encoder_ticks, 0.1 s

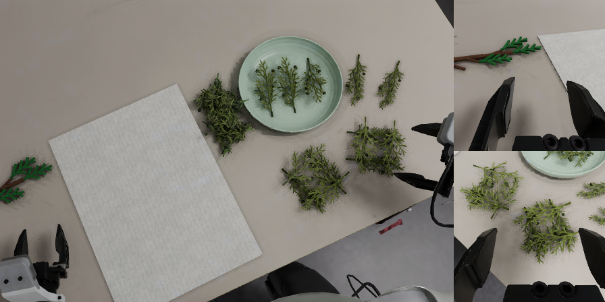R joints 26 -68 -26 12 40 9 73, 212 -317 101, 59 56 -59, 68 -73 -2, 82. L joints 9 35 23 3 -26 13 -35, 315 293 58, 94 -20 -26, -21 -98 -1, 51. Camera 89 54 926, 27 -11 -96, -36 -93 0
2340,1276,1747,2183,2506,2151,2880,82,2145,2451,2309,2083,1747,2198,1655,51

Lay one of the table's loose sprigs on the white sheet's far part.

2340,1275,1743,2186,2507,2149,2879,82,2190,2476,2334,1907,1640,2330,1637,38
